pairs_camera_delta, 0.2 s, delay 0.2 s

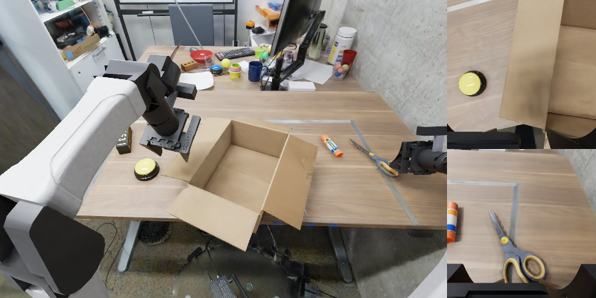R 600 57 710, 2 -17 99, 100 -3 -2, 50. L -132 18 546, 9 36 93, 96 21 -17, 73. Camera 616, -1 -68 -73

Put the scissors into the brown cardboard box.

R: position x=+4 y=-8 z=-4 rotation rx=+2.2 ry=-6.8 rz=-11.9 grip=-1 | L: position x=-57 y=-13 z=+19 rotation rx=-1.4 ry=-4.6 rz=-3.8
